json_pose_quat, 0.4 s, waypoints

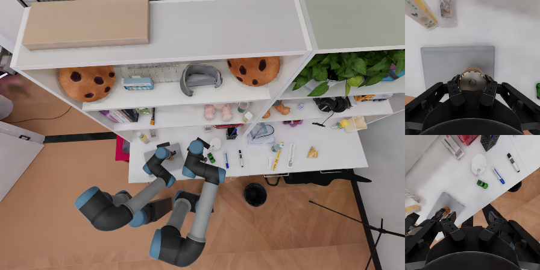R 331 -224 330, 0 2 -100, -68 -73 -1, 85. L 404 -3 120, 11 1 -99, 13 -99 1, 62. Camera 123 -230 1553, 27 -4 -96, -14 -99 0
{"right": {"position": [0.331, -0.224, 0.330], "rotation": [0.008, -0.931, 0.365, 0.002], "gripper": 0.085}, "left": {"position": [0.404, -0.003, 0.120], "rotation": [0.001, -0.996, -0.067, -0.056], "gripper": 0.062}}

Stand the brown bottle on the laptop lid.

{"left": {"position": [0.408, -0.021, 0.095], "gripper": 0.022}}
